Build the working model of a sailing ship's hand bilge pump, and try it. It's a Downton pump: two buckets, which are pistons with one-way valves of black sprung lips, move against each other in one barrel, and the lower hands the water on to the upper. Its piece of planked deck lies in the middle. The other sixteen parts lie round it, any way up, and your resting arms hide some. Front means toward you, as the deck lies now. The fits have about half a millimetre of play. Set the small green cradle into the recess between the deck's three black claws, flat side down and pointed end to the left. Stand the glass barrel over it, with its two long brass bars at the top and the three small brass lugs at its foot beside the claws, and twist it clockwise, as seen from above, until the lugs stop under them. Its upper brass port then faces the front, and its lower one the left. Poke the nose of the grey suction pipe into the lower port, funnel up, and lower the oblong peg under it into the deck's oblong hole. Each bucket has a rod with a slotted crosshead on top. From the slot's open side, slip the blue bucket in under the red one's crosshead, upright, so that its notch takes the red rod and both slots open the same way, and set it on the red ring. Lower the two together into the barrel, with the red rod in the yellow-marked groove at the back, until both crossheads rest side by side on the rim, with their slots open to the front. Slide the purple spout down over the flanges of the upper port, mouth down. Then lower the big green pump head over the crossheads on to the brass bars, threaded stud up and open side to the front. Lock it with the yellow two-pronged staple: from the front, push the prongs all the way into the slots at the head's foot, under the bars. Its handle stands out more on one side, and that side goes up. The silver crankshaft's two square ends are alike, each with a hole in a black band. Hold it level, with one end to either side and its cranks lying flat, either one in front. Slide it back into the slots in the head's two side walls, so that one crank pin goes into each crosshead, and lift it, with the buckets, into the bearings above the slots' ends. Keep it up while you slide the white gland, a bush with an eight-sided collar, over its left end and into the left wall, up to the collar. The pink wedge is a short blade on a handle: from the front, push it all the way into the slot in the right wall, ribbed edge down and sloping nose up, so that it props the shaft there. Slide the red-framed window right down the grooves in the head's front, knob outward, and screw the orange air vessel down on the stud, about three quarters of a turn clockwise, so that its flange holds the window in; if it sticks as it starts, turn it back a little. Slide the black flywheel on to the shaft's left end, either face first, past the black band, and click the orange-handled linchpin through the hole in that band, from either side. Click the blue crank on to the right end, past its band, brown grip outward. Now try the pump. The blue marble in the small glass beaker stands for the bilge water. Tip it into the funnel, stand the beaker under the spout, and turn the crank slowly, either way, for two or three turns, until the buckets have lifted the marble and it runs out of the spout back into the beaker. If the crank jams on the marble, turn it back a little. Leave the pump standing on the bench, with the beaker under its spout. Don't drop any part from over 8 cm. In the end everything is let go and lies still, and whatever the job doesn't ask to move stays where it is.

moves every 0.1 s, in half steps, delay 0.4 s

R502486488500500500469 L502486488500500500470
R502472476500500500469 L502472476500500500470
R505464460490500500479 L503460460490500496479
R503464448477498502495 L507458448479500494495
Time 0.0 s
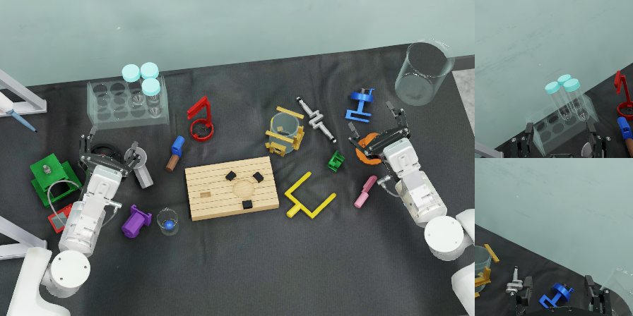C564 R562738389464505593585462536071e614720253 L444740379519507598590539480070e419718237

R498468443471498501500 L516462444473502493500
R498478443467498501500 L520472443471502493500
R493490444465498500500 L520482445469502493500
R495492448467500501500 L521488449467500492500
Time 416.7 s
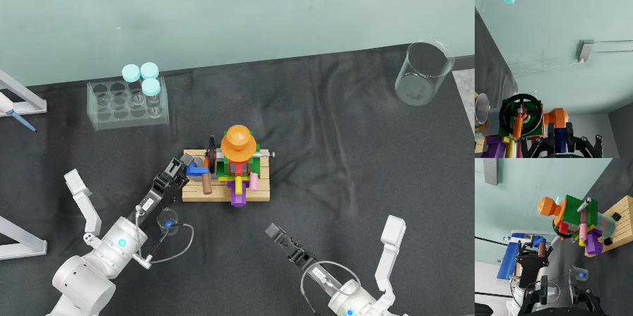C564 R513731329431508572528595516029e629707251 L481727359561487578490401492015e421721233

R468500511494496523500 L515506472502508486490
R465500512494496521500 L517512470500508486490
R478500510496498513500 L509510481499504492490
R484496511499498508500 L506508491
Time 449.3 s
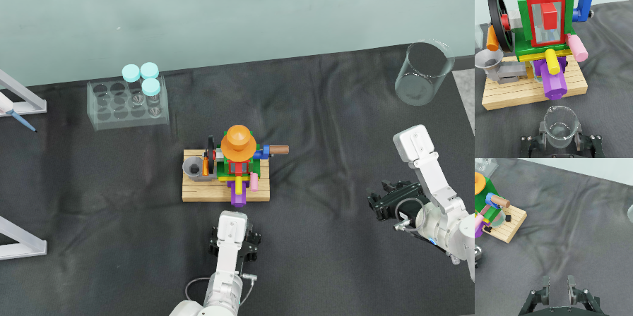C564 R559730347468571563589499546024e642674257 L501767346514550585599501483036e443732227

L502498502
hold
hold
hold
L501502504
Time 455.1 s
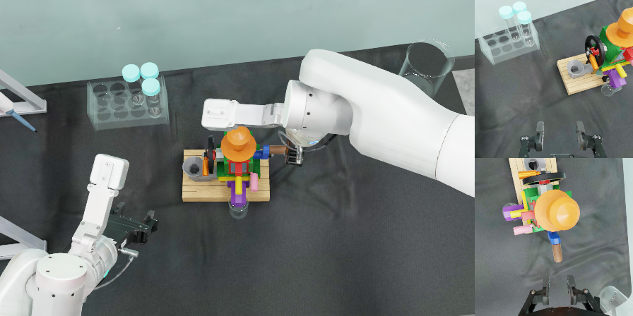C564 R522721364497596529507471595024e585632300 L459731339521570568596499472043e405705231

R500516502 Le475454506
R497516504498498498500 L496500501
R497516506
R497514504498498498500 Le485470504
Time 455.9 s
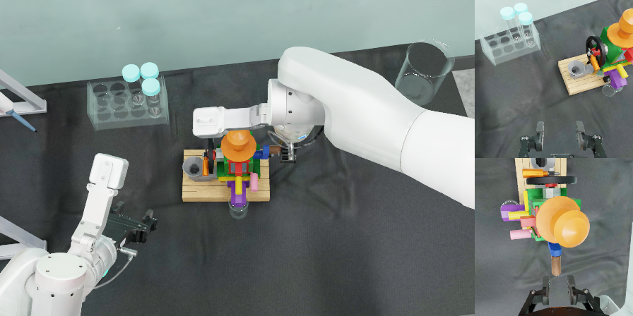C564 R520726367499596527500473596024e577634302 L459731339520571568596500472043e400697232

hold
hold
hold
hold
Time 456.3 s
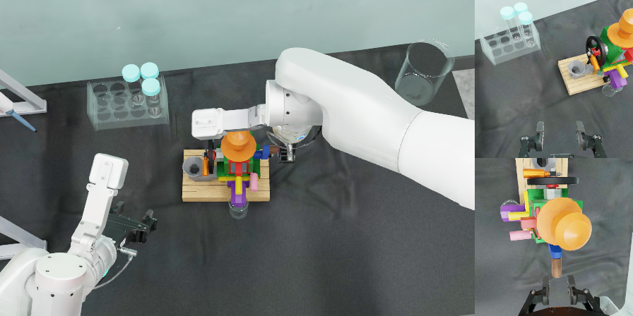C564 R520727367499596527499473596024e577635302 L458731339520571568596500472043e399695232

hold
hold
R500512502
R501524504
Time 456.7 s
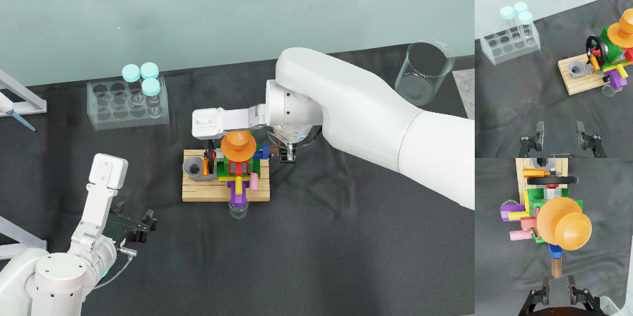C564 R520727367499596527499473596024e577636303 L458731339520571568596500472043e399694232

R499528506
R499526506
R497520504
R498512502
R498512502
R499514504e505518505
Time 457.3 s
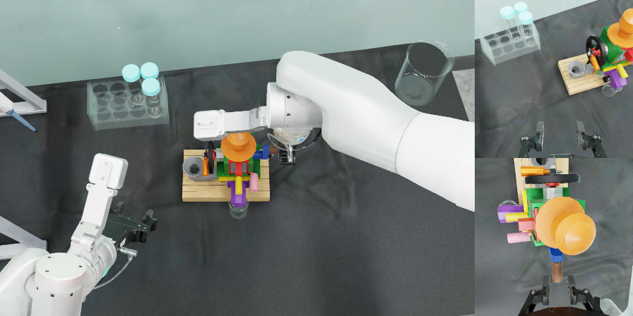C564 R520731368499596527500473596024e577638303 L458731339520571568596500472043e399694232

R499518504e505522507
R498518500
R500510500
hold
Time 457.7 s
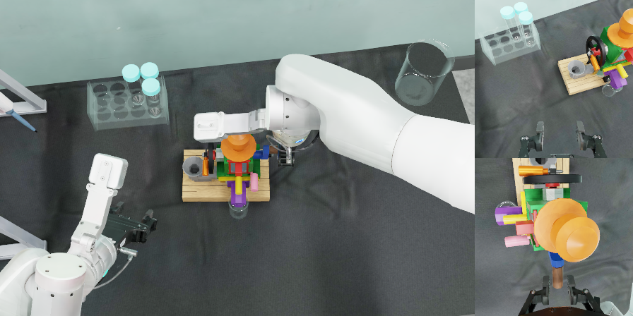C564 R520733369500596528499472596024e577640304 L458731339520571568596500472043e399694232

hold
hold
hold
R498500500500498500476
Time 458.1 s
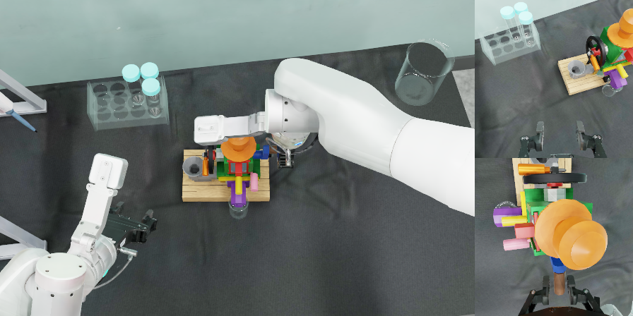C564 R520736369500596527499473596024e577642305 L458731339520571568596500472043e399694232

R498500500500498500476
R500500500500500500486
R500500500500500500487
R500500500500500500487
R500500500500500500487
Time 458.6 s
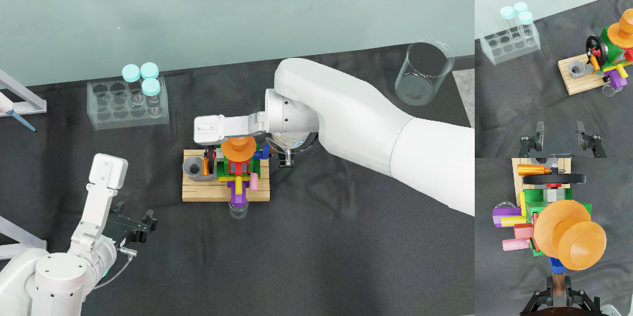C564 R520736369499596527499473596014e577642305 L458731339520571568596500472043e399694232

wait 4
R499500506
R500500512
R499502516
R499504518
R499506516
R500508514
R500512514
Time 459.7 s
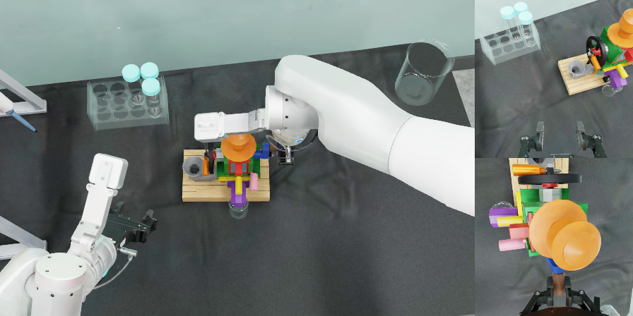C564 R520736371499596527499473596014e576643305 L458731339520571568596500472043e399694232

R500514512e497524506
R498514510e499524506
R499516508
R499518506
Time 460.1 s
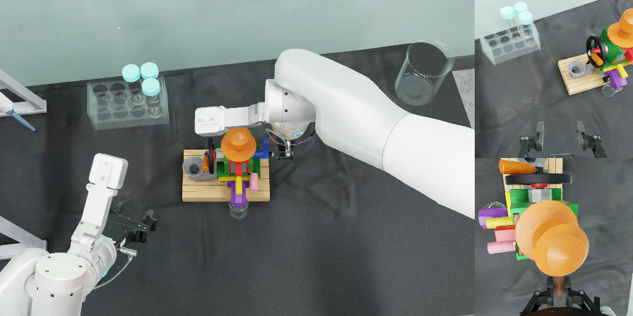C564 R520737374499596527499473596014e574645305 L458731339520571568596500472043e399694232

R499518504
R498520502
R498520500
R498520498
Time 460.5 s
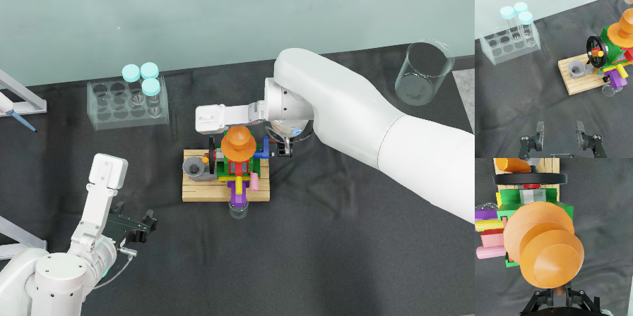C564 R520740376499596527499473596014e573648306 L458731339520571568596500472043e399694232

R499520494
R499518492
R500518490e512518502
R500516488e514518502
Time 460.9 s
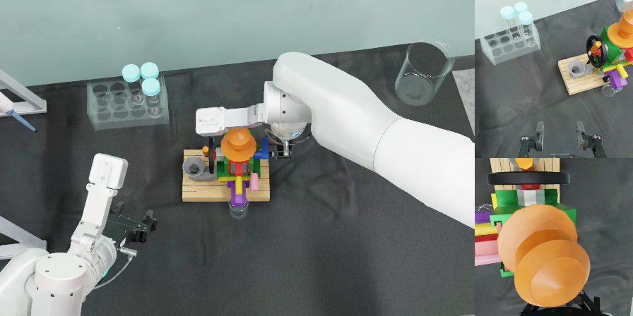C564 R520743376499596527499473596014e573650307 L458731339520571568596500472043e399694232

R499518484
R501514484
R501512484
R501508482
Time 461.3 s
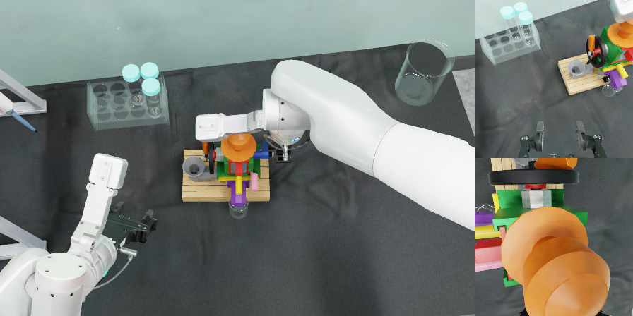C564 R520746375500596527499473596014e574652307 L458731339520571568596500472043e399694232

R499506482
R499504482
R499502482
R499498482
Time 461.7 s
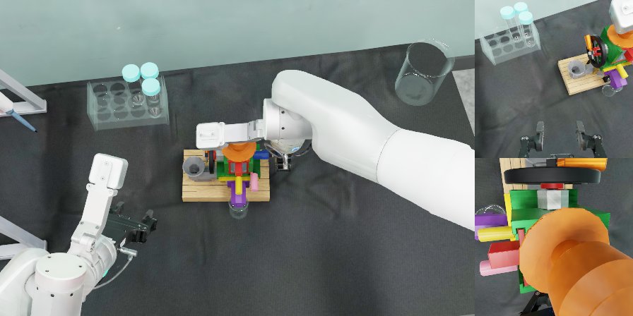C564 R520748372500596527499473596014e576654307 L458731339520571568596500472043e399694232

R499496482
R499492482
R499490484
R500488486
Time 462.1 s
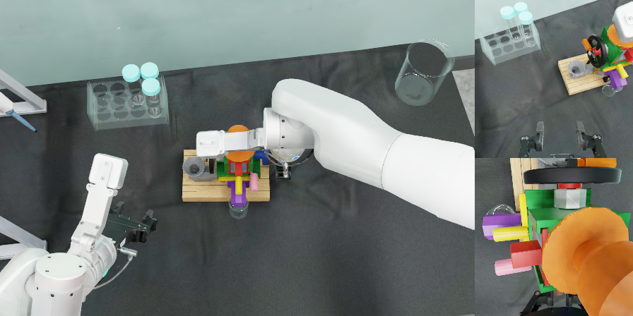C564 R520748369500596527499473596014e578653307 L458731339520571568596500472043e399694232

R500488488
R500484488
R500484490
R499482492
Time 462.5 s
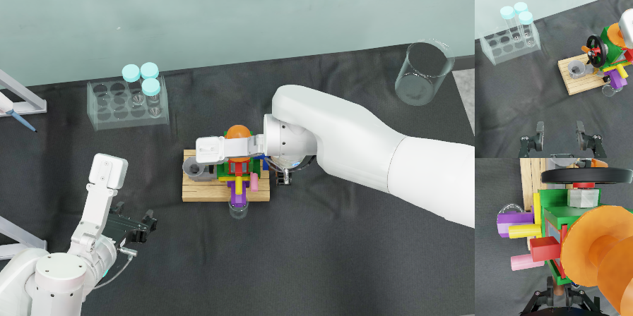C564 R520747365499596527499473596014e580652307 L458731339520571568596500472043e399694232

R499482494
R498480498
R498480500e495474495
R498478502e493472495
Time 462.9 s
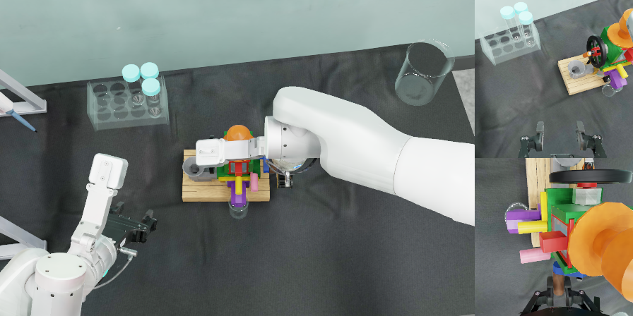C564 R520745364500596527499473596014e581650306 L458731339520571568596500472043e399694232

R499478506
R499480508
R498482510
R498482512
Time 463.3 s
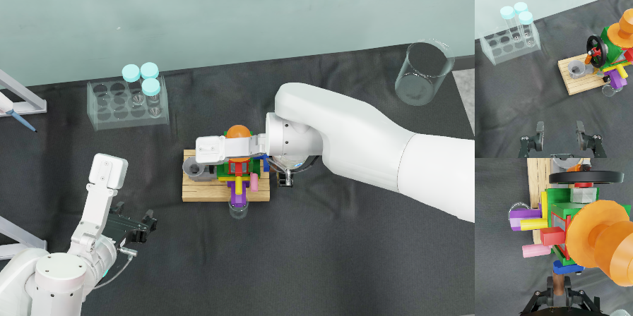C564 R520741363499596526499474596014e581647306 L458731339520571568596500472043e399694232

R498482514
R499484516
R499486518
R499490518
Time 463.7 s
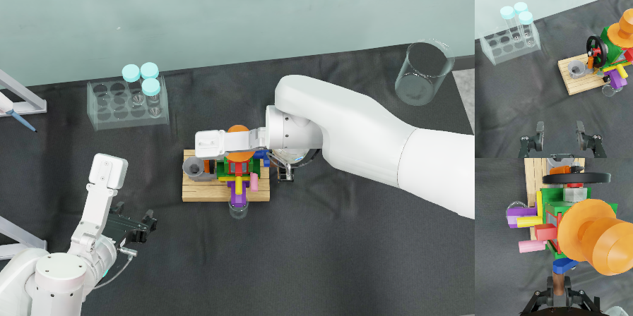C564 R520738364499597526499474597014e581645305 L458731339520571568596500472043e399694232

R499492518
R500494512
R499496506
hold
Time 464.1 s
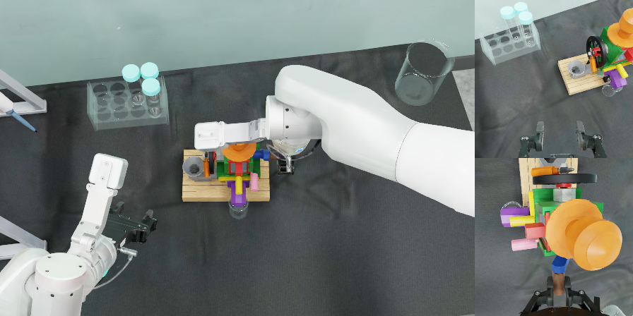C564 R520736367499596526499474596014e579644305 L458731339520571568596500472043e399694232

hold
hold
hold
R501498508
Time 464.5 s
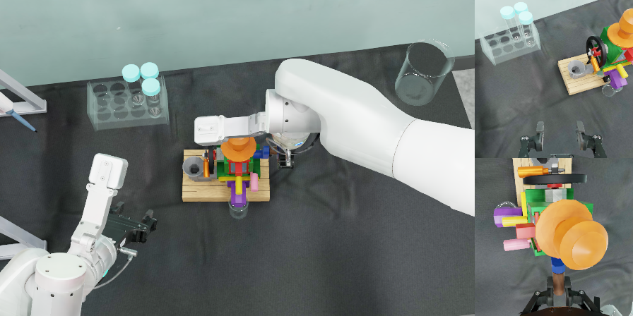C564 R520736369499596527499473596014e578644305 L458731339520571568596500472043e399694232

R500498514
R499500518
R499504518
R499508516
R499510516
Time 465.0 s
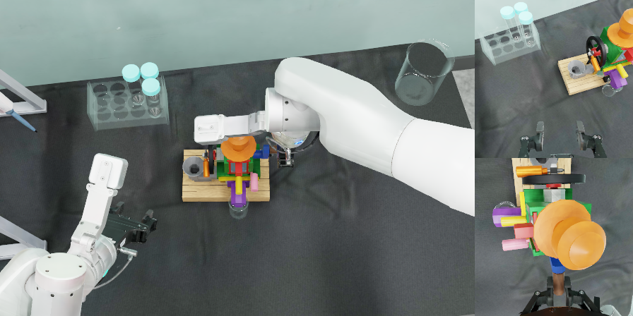C564 R520735370499596527499473596014e577644305 L458731339520571568596500472043e399694232

R500512514
R500512512
R500514510
R500516510
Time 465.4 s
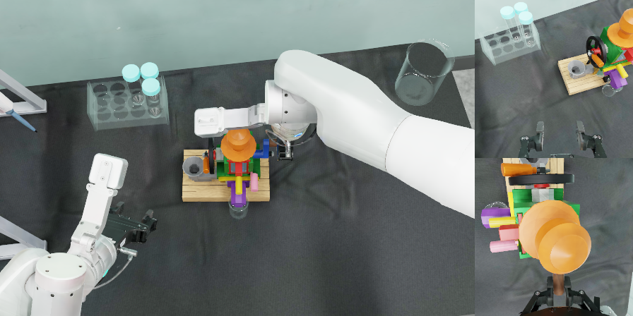C564 R520736373499596527499473596014e575645306 L458731339520571568596500472043e399694232

R501518508
R499520506
R499520504e503524505
R500522502e505526505
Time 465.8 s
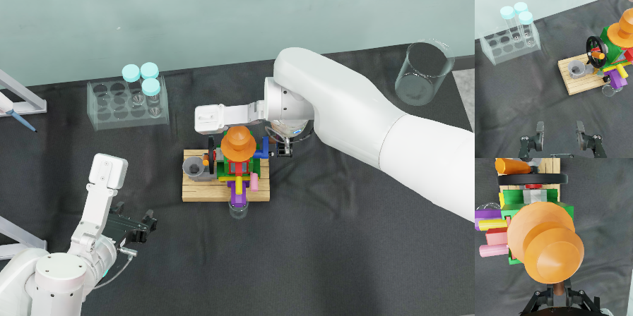C564 R520738375499596527499473596014e574647306 L458731339520571568596500472043e399694232

R501522496
R501520494
R501520492
R502520490
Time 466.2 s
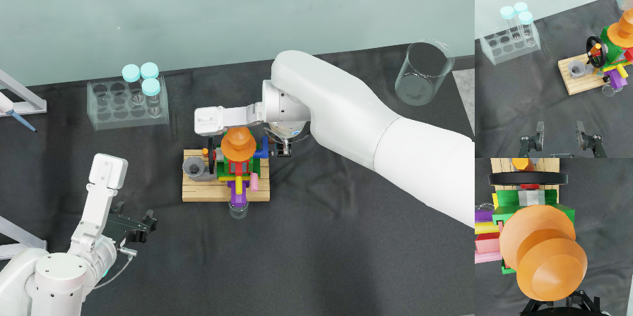C564 R520742376500596527498473596014e573650307 L458731339520571568596500472043e399694232

R502518488
R500518486
R500512488
R500510488
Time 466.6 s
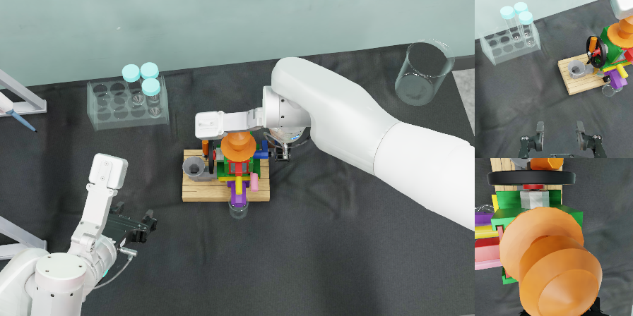C564 R520745376499596527498472596014e574653307 L458731339520571568596500472043e399694232

R500510488
R500510488
R500508486
R501506484
